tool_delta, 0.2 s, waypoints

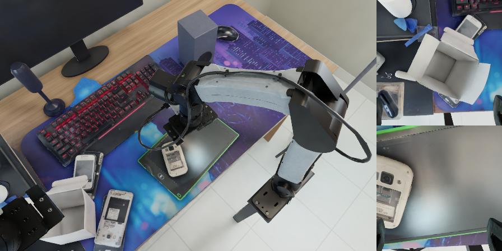R 7 676 313, 0 100 -1, 79 0 61, 92. L -285 462 45, -29 89 34, 76 0 65, 98. Camera 766, 0 90 44, 100 0 0

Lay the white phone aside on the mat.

R500467494500502523501 L500500500
